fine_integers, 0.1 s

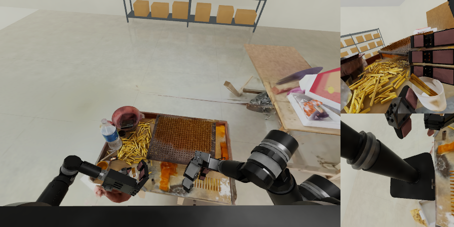R 283 -85 231, 9 90 -44, -8 -43 -90, 117, tips -37 84 168, 68 210 227, 69 236 200, 67 255 167. L 437 178 32, 20 -20 -96, -15 96 -23, 32, tips -20 -99 158, -33 -132 150, -39 -149 123, -38 -168 97. Base. Camera 110 2 893, 64 -1 -77, 0 -100 1
28266,-8450,23105,-20164,1371,-367,11700,-3743,8379,16780,6768,21012,22670,6935,23635,20028,6717,25459,16733,43671,17819,3217,-2498,29262,-3223,3227,-2042,-9866,15803,-3334,-13227,15003,-3930,-14916,12336,-3807,-16795,9722,0,0,0

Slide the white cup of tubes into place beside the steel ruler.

28265,-8458,23104,-20175,1376,-369,11700,-3733,8388,16775,6792,21023,22678,6954,23637,20028,6711,25456,16731,43671,17819,3217,-2496,29261,-3228,3301,-2027,-9832,15865,-3334,-13230,15006,-3933,-14904,12327,-3808,-16788,9717,-2,1,0
